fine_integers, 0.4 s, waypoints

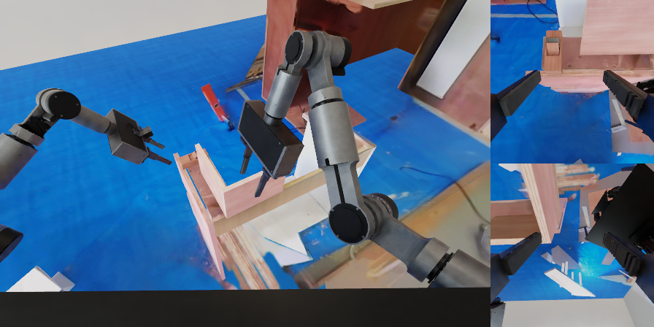R 484 -14 825, -12 23 -97, -90 -44 0, 71. L 659 258 739, 27 -51 -82, -88 -47 0, 71. Base. Camera 143 1 1281, 66 0 -75, -1 -100 0
48405,-1446,82490,-25363,15787,3338,7062,65864,25777,73863,23457,-14032,7352,7055,0,0,0

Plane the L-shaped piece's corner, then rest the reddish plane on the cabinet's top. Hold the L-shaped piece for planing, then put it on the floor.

48427,-1464,82494,-25364,15792,3340,6976,65861,25769,73859,23456,-14028,7351,7035,1768,-920,105
